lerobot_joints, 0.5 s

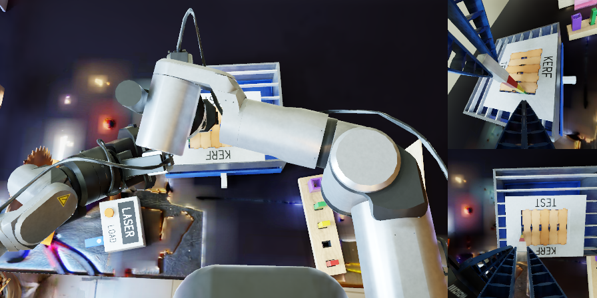R joints -94 -16 76 -70 -72 81 -17, 421 79 202, 22 2 -97, 7 -100 0, 14. L joints -19 59 -40 -106 -93 -22 -20, 399 110 136, 47 -70 -53, -87 -28 -40, 0. Camera 134 2 1142, 25 1 -97, 2 -100 0
{"right_j1.pos": -94.3, "right_j2.pos": -16.3, "right_j3.pos": 75.7, "right_j4.pos": -69.6, "right_j5.pos": -72.3, "right_j6.pos": 80.6, "right_j7.pos": -16.8, "right_grip.pos": 14, "left_j1.pos": -18.8, "left_j2.pos": 59.0, "left_j3.pos": -40.0, "left_j4.pos": -106.3, "left_j5.pos": -93.2, "left_j6.pos": -22.0, "left_j7.pos": -19.5, "left_grip.pos": 0}

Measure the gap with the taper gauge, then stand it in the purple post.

{"right_j1.pos": -95.2, "right_j2.pos": -16.3, "right_j3.pos": 76.8, "right_j4.pos": -69.2, "right_j5.pos": -73.3, "right_j6.pos": 79.8, "right_j7.pos": -16.8, "right_grip.pos": 0, "left_j1.pos": -19.0, "left_j2.pos": 56.8, "left_j3.pos": -41.3, "left_j4.pos": -104.5, "left_j5.pos": -95.7, "left_j6.pos": -20.6, "left_j7.pos": -19.5, "left_grip.pos": 0}
